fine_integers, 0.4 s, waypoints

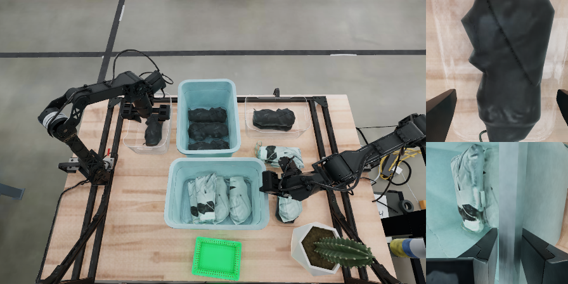R -88 -149 174, 3 68 -73, -2 -73 -68, 16. L 224 280 77, -2 2 -100, -3 -100 -2, 80. Camera -260 7 934, 41 1 -91, 0 -100 -1
-8755,-14875,17391,-23881,330,-265,1572,22353,27955,7745,-31169,400,326,7962

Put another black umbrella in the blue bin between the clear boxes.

-8753,-14876,17392,-23872,315,-280,0,22286,27905,3745,-31210,405,378,8010
